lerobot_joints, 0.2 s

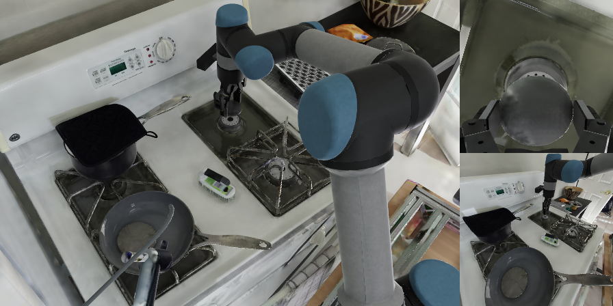R joints -194 -59 81 -112 -90 -35, 692 -28 61, 0 0 -100, 36 -93 0, 61. Camera -31 521 921, 52 -39 -76, -60 -80 1
{"j1.pos": -193.6, "j2.pos": -59.2, "j3.pos": 81.4, "j4.pos": -112.2, "j5.pos": -89.8, "j6.pos": -34.8, "grip.pos": 72}

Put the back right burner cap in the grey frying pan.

{"j1.pos": -191.9, "j2.pos": -64.7, "j3.pos": 80.9, "j4.pos": -106.2, "j5.pos": -89.8, "j6.pos": -35.3, "grip.pos": 60}
